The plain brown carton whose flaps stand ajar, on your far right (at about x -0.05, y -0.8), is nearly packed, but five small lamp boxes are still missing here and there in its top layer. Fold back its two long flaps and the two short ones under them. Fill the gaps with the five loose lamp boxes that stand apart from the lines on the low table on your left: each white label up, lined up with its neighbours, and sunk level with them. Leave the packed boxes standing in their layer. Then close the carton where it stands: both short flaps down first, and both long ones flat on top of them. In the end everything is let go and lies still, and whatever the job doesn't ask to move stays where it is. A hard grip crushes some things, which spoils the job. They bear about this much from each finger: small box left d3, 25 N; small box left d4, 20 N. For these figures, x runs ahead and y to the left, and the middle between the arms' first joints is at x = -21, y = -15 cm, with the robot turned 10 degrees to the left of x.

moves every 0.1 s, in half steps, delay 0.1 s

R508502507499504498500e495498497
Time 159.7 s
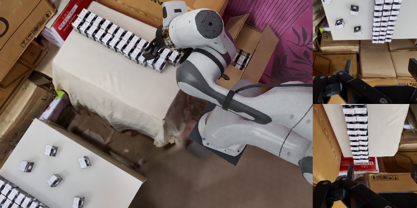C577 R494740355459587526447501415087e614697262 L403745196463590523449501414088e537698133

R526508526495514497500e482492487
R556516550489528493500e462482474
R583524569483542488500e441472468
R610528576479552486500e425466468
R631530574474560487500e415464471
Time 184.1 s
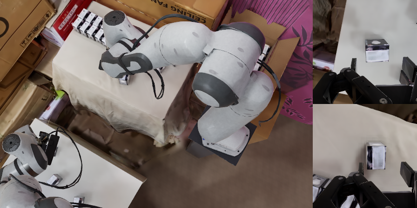C577 R464812353497598483401500517059e543675311 L371864273502600500475500403073e423719206

L494514499
L493514501
L494516502502502499500
L494514502
L497506503
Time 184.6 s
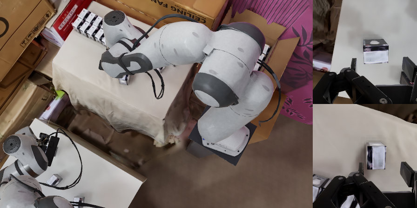C577 R464812353497598483401500517059e543675311 L370868272502600500474501403073e422722206

hold
L501500504
hold
hold
R502528499 L497528503500496500500
R503556495 L496554501500492500500
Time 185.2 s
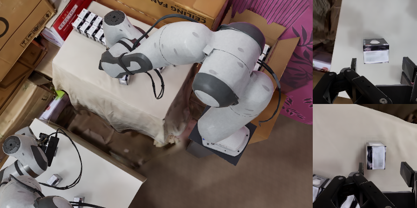C577 R464812352497598483402500517059e543675311 L369869272502600500475501403073e421724206

R503574495 L494568502500494500500
R500566497 L497558505
R497542500 L495536504
R499532498 L497526503
R498516501502502499472 L498514501500498500472
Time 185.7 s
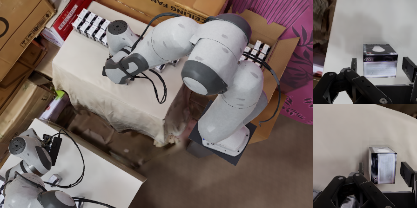C577 R464827351497598482401500517059e537679319 L369883272503600500478501403073e419734209

R498506501502502499472 L498506501500498500472
R498500501503500500475 L498500501500500500476
R500500500500500500486 L498500501500500500486
R501502502500500500495
hold
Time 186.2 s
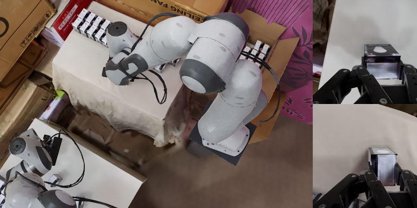C577 R464827351497598483402500518032e537678318 L369883272503600501478501402045e419733209

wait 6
R500462500 L500462500
R500424500 L500422500
R502394499 L505394496
R502398493 L508396494
R502450496 L506450495
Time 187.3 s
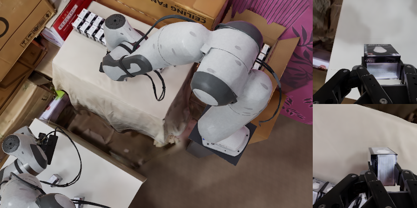C577 R464810351497599484402500518032e543675311 L368865273502600500478501402045e422724207

R500488497 L505490496
R500508497 L504510499
hold
R500494500 L498494501
R502496499
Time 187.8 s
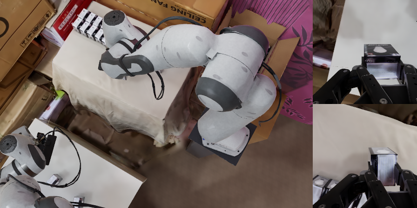C577 R464809351497599483402500518032e545674308 L369864273502600501478501402045e423720206

hold
hold
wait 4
R527496502500504500500 L513478510
R557490503500506500500 L526456520
R575488504500506500500 L538448528
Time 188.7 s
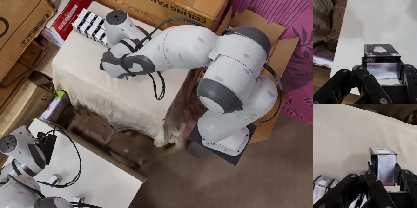C577 R470808352496598483402500520032e548673305 L371860275503600501478502402045e424718206

R571488502500506500500 L541458529497502500500
R565490501499506498500 L545474533
R568490505499508498500 L547476536498500501500
R567488503500508500500 L548472538497502503500
R567490503500506500500 L548472538
